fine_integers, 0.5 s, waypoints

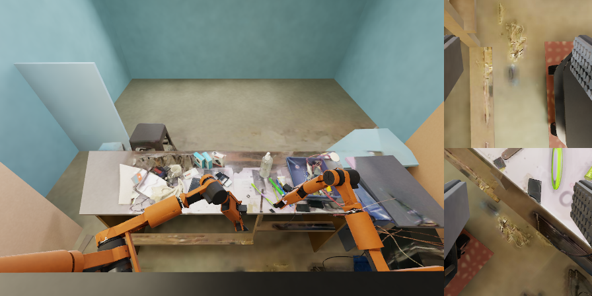R 505 -267 157, 27 24 -93, 64 -77 -1, 56. L 420 -100 138, -2 -46 -89, -100 3 1, 62. Base. Camera 54 1 956, 71 0 -71, 0 -100 0
50511,-26669,15711,-27861,-10060,-5145,5610,42011,-9988,13796,19258,-19759,4567,6150,0,0,0

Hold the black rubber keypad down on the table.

50516,-26664,15712,-27854,-10034,-5155,5580,41993,-9988,13794,19268,-19730,4563,6123,2422,767,0
